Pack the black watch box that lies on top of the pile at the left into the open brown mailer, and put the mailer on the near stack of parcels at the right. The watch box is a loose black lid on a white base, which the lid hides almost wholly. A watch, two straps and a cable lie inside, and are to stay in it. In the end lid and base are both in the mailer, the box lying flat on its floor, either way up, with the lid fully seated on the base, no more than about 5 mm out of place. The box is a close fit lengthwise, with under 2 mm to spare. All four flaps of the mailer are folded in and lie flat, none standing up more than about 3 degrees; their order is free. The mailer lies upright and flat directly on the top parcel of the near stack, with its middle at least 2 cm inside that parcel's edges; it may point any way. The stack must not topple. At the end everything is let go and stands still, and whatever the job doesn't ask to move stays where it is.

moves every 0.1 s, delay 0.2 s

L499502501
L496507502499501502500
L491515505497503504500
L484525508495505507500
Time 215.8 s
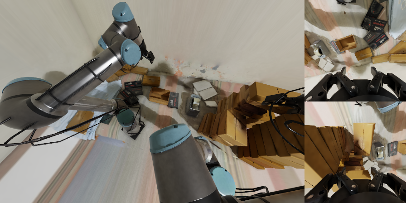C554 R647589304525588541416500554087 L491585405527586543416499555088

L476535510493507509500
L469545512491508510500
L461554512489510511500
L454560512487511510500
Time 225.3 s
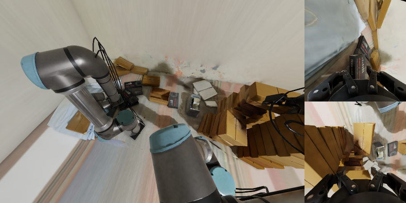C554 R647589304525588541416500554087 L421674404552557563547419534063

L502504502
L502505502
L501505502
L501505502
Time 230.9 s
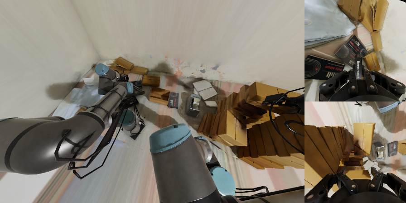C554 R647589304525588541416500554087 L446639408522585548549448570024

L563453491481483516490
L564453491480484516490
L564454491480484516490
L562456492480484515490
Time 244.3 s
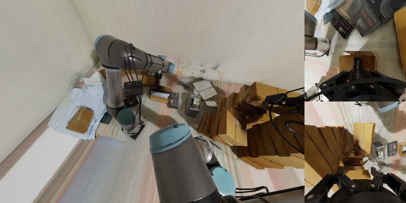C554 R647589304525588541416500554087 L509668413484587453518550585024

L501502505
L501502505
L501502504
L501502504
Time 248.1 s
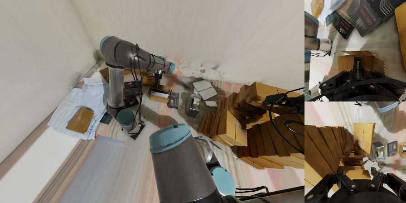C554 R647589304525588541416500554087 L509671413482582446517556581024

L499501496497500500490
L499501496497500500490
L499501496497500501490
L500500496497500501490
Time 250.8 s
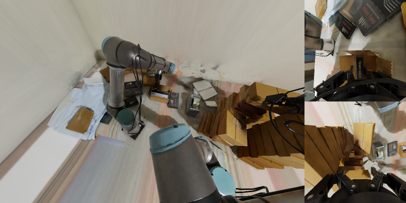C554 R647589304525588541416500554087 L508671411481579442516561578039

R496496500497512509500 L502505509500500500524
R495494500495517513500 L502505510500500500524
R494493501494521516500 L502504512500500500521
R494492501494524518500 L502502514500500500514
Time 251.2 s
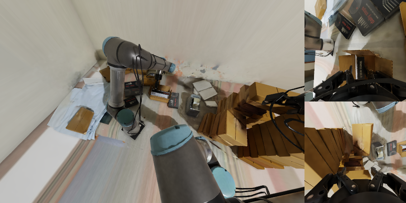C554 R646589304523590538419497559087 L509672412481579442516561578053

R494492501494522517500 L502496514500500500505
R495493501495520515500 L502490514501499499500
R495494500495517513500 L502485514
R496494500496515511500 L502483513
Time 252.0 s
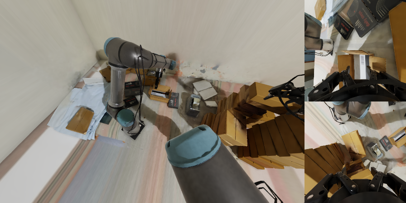C554 R643586304511596524444486581087 L510668418483581443517559579063

R496495501497513510500 L491480495512499491482
R496495501497513510500 L490480495513499490488
R496495500496513510500 L490479494513499490488
R496495500496513509500 L489479494514499490488
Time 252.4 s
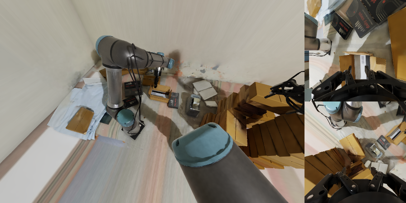C554 R642585304505598521454484587087 L508663417489587451520550584051

R496495500496512509500 L488479494514499490481
R496495500496512509500 L487480495513498490488
R496495501497512509500 L486480495513498490488
R496495501497512510500 L485480496513498490488
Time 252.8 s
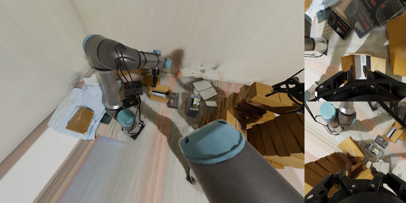C554 R641583305499598518465483592087 L506658416497592461523538589039

R497496501498510508500 L488484497510499492494
R497497501498510508500 L487485497510499492489
R497497501498510507500 L486486498510499492488
R497497501497510507500 L484486498510499492488
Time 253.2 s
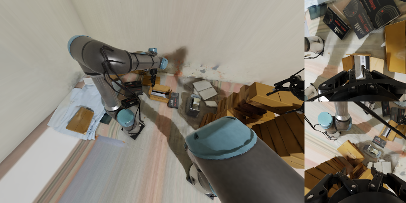C554 R640582305494599516475483595087 L503654415505595470525528593027

R497496500497510507500 L484486499510499492490
R497496500497509507500 L484487499510499493494
R498497500498507506500 L486489499508499494500
R498497501498507506500 L487490499507499494490
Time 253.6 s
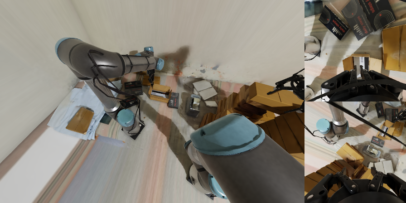C554 R640582305489598514484484597087 L499650415511597478526518595015

R498497501498507505500 L488491499507499495490
R498497501498507505500 L489491499506499495490
R498497501498507505500 L489492499506499495490
R498497501499506504500 L490492499506499495495
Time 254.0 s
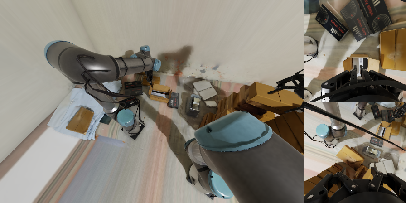C554 R639581305485598513490485598087 L496648415516598484526511596010

R499498501499505504500 L491493499505499496500
R499498500499505504500 L492494499505500496500
R499498500499504504500 L493494500504500497500
R499498500499504503500 L493495500504500497496
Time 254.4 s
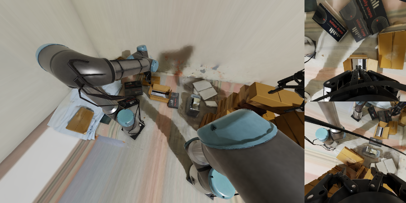C554 R639581305482598513495486599087 L494646414519597489525506597005

R499498500499504503500 L494495500503500497514
R499499500499504502500 L494496500503499498500
R500499500499503502500 L495496499503499498496
R500499500499503502500 L495496499503499498500
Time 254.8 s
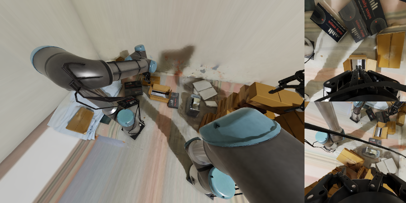C554 R638580305480597513499487599087 L493645414521597492526503597003

R500499501500503502500 L496497499502500498492
R500499501500503502500 L496497500502500498481
R499499501500502502500 L496497500502500498489
R499499500500502502500 L496497500
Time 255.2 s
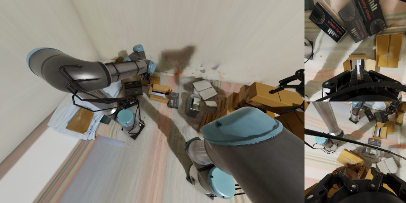C554 R638580305479597512502488599087 L492644414523597494525500597000

L496497500502499498500
R499499500499502501500 L496497499
L496497499502499498500
R500499500499502501500 L496497499
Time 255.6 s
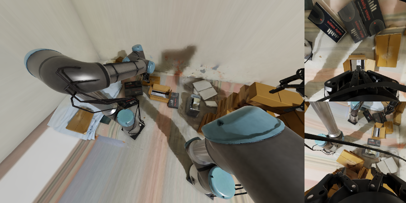C554 R638580305477597513504488599087 L491644414524597495525498597001

L496497499502500498500
R500499500499501501500 L496498500
L497498500
L498499500
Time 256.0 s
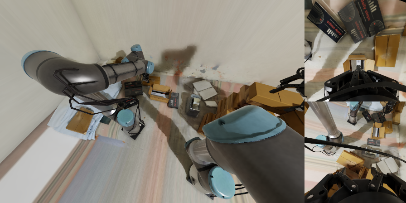C554 R638579305477596513506489599087 L490643414526597497525497597001

hold
hold
hold
hold
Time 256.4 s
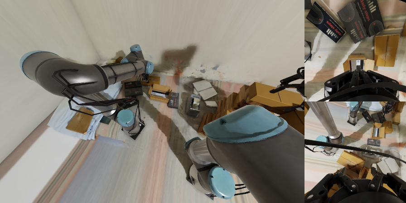C554 R638579305476596512506489599087 L490643414526596497525496597001

R501503504
R503509515500501500500
R506519533500502500500
R508533556500503501500
R505547580500504501500
R497562603500505501500
R494552586500504501500
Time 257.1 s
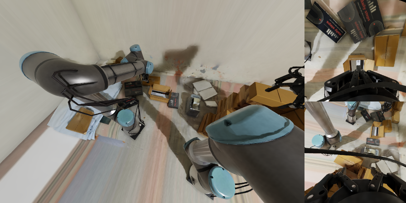C554 R640584314477596512508489599087 L490643414526596497525496597001

R481563601500505501500
R463574613500505502500
R465561592500505502500
R445574605500505503500
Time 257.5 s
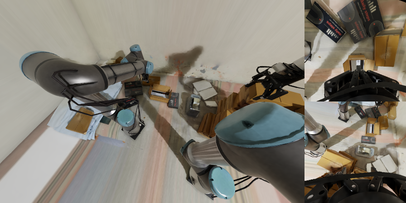C554 R638598338477596513512489599087 L490643414526596497525496597001

R455556577500504502500
R433570589500504503500
R445554566500503503500
R421569578499504504500
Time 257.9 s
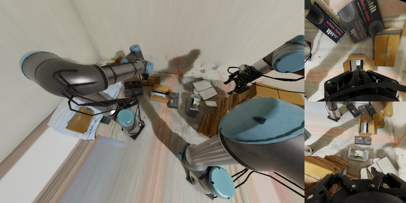C554 R625616363475596514516490598087 L490643414526596497525496597001

R436553558499503503500
R412567566499504504500
R391577566499504505500
R407564552499503504500
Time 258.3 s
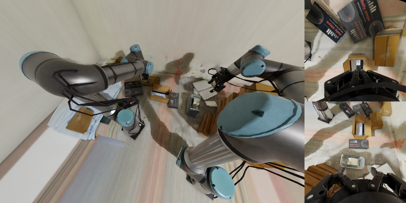C554 R608630379473595514519491598087 L490643414526596497525496597001

R393570549499503505500
R388570540498503505500
R411555528498503505500
R410554522498502505500
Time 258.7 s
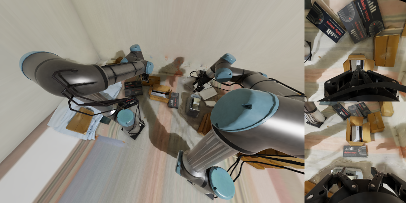C554 R586645391470594514522492597087 L490643414526596497525496597001

R420547515498502504500
R434539510499502503500
R453527506
R471517503
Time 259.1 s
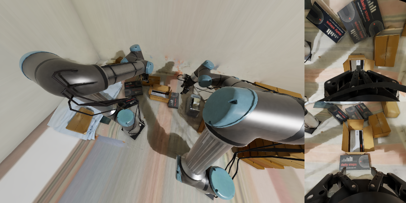C554 R565657397467593513524494597087 L490643414526596497525496597001

R485510501
R492505500
R496503499
R498502499
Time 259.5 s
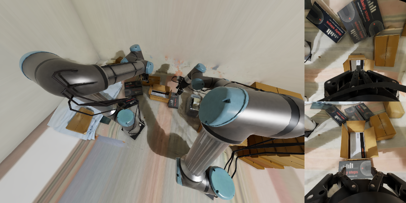C554 R559661398467593514525495597087 L490643414526596497525496597001

hold
hold
hold
hold
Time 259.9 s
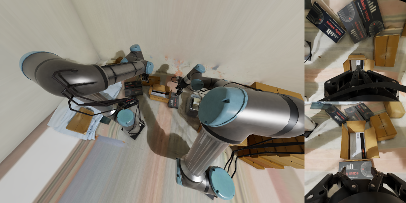C554 R558662397466593514525495597087 L490643414526596497525496597001

R502499500
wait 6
R500499501500500500460 L499506500
R499499501500500500460 L498512500
R499499501500500500460 L497518500
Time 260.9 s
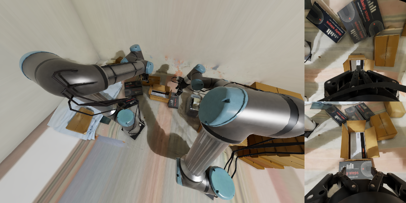C554 R558662397466593513525495597087 L490643414526596497525496597001

L496522499500499500500
R499500500500500500460 L495524500
R499501500500500500460 L495525500
R500501499500500500460 L495525500
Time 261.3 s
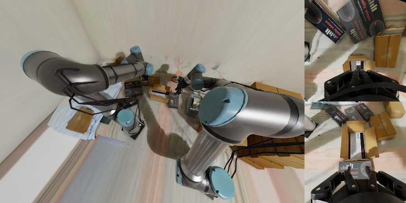C554 R558661397466593514525495597047 L489647414526596498525496597001

R500501500500500500460 L495526500
R500501500500500500466 L496520499
R499505500500499500481 L496520499500499501500
R497510500500499500492 L496520499
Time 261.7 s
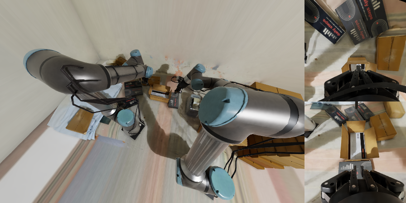C554 R558661398466593514525495597008 L488653414526596498524496597001

R496514501500498500493 L495522500
R495517501 L495524500
R494519502 L495525500500499500500
R494519502 L495525500
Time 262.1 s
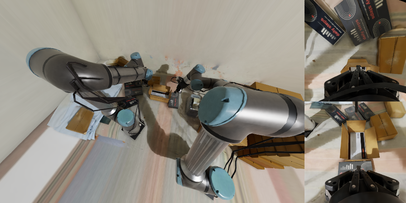C554 R557664398466593513524495597000 L487658414526597498523496597001

R494520502500498501500 L495525499
R494520502 L495525499
R495515501 L496520499
R491511502 L503515498
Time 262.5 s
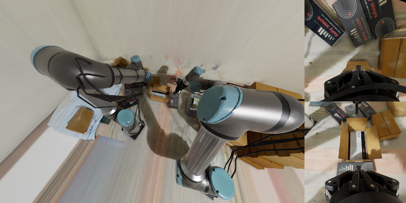C554 R556668398466593513523495597000 L487663414526597498523496597001

R487507502 L510510497
R484505503 L516508496
R481504504 L520506495
R481503505 L520505495
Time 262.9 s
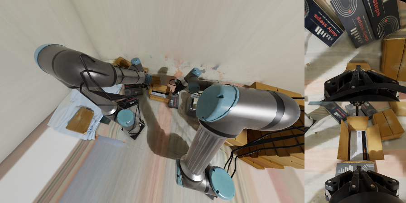C554 R554670399465593513522495597000 L488666414526597498523495597001

R481502505 L521505494
R480502505 L521505494
R480502505 L522505494
R480502505 L522505494
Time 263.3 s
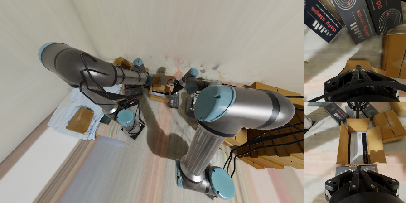C554 R549671400465593513522495597000 L493668413526597498523495597001

R481502505 L521505495
R483504505 L518507495
R485506505 L516509496
R487508504 L513510497
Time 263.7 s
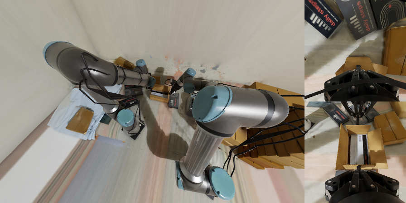C554 R545671401465593513522495597000 L498668412526597498523495597001

R488509504 L511511497
R489509504 L510511498
R490509503 L508510498
R491508503 L507509498
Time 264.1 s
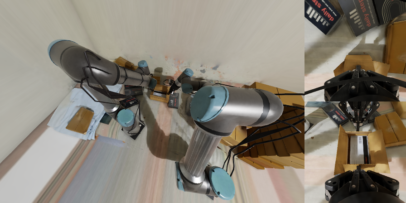C554 R541674402465593513522495597000 L501671411526597498523495597001

R493507503 L507509498
R493506503 L506508498
R494506503 L505507498
R495505502 L505507499
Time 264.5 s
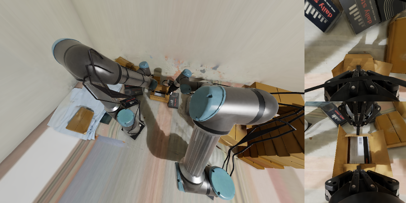C554 R539675402465593513522495597000 L503673411526597498523495597001

R495505502 L504506499
R496504502 L504506499
R496504502 L503505499
R497504502 L503505499
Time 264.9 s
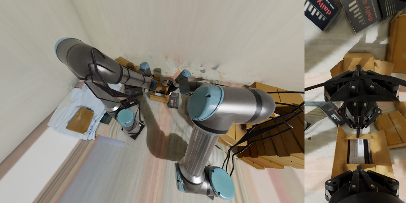C554 R538676402465593513522495597000 L504674411526597498523495597001

R497503502 L503504499
R497503502 L502504499
R497503501 L502504499
R497503501 L502504498
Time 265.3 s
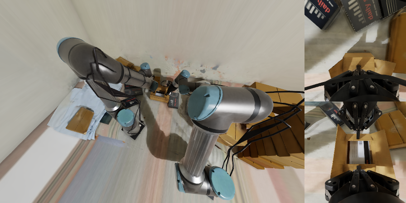C554 R537677403465593513522495597000 L505675411526597498523495597001

R497503501 L502504498
R497503501 L502504498
R497503501 L502504499
R497503502 L502504499
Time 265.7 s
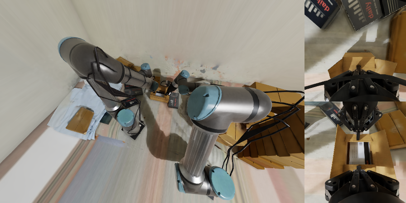C554 R536678403465593513522495597000 L506675410526597498523495597001

R497503502 L502504499
R498503502 L502504499
R499502501 L501503499
L500502499
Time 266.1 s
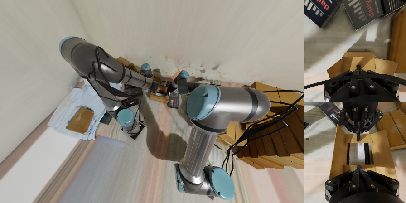C554 R535678403465593513522495597000 L506676410526597498523495597001

hold
hold
hold
hold
R500501501 L500501500
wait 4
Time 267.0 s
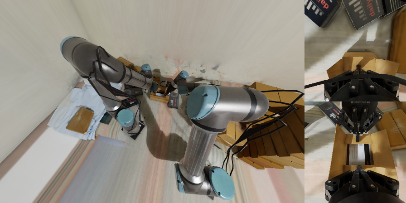C554 R535679403465593513522495597000 L506677410526597498523496597001

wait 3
R498505500 L501501500
R498505500
R498506500
R498506500 L501502500
R498505500
R498505499
R499504499
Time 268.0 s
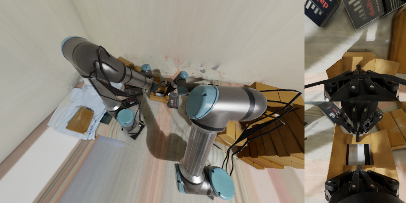C554 R535680404465593513522495597000 L507677410526597498523496597001

R499504499
R499503499
R499503499
R499503499
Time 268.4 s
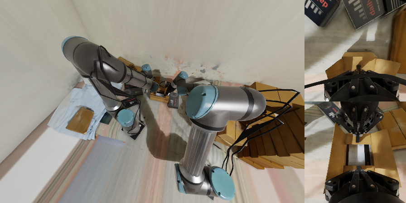C554 R535681404465593513522494597000 L507678410526597498523496597001

R500503499
R500500500
hold
R500499500
R501498499
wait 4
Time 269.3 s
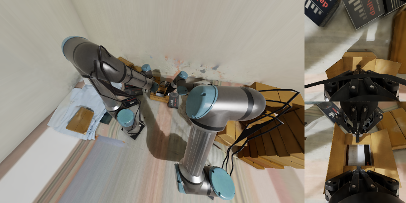C554 R535680404465593513522495597000 L507678410526597498523496597001

hold
hold
hold
hold
hold
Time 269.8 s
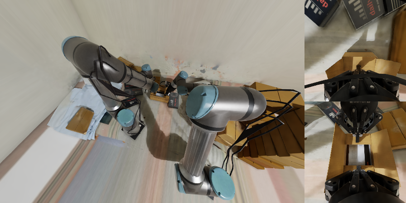C554 R535680404465593513522495597000 L507678410526597498523496597001

R495495495500500497500 L498489500
R491488490499500493500 L495478500
R484476482498501487500 L485460502
R478466474496501482500 L475446504
R474456468495501478500 L464436506
R470448464495501475500 L455429507
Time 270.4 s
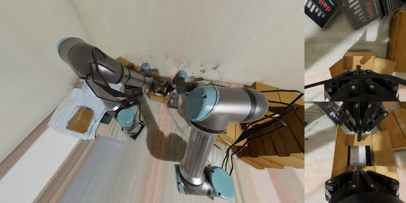C554 R532676400474596511522495597000 L504670410526597498523496597001

R470446459496501479500 L449426508
R477458468497501485500 L459443506
R479459466498501490500 L457442507
R485470474499500494500 L466454505
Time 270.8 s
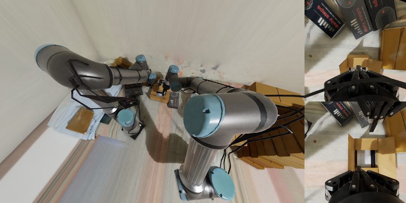C554 R525664391491599507522495597000 L493653412526597498523496597001

R489478480500500496500 L471462505
R492484486 L477469504
R494490489 L481475503
R495493492 L483478503
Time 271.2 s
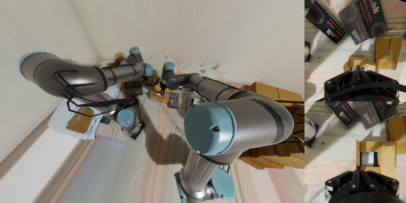C554 R522658386495600507522494597000 L486644414526597498523496597001

R496494493 L484479503
R496494493 L485479503
R497495494 L486481502
R498496496 L486481502
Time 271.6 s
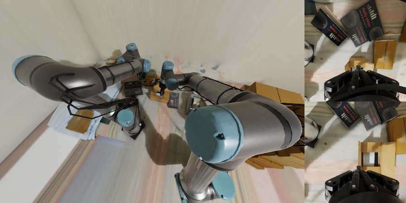C554 R521656384495600507522494597000 L482639414526597498523496597001

R498497497 L487482502
R499499498 L487483502
L488483503
L489485502
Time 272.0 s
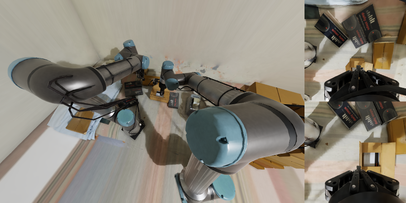C554 R521655383495600507522494597000 L479635415526597498523496597001

L490486502
L490487502
L491488502
L492489502
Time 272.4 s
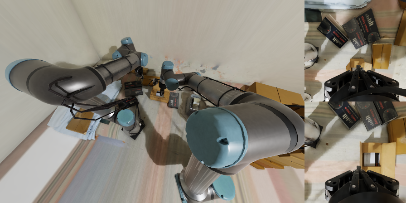C554 R521655383495600507522494597000 L476631415526597498523496597001

L493490502
L494491501
L495492501
L495493501
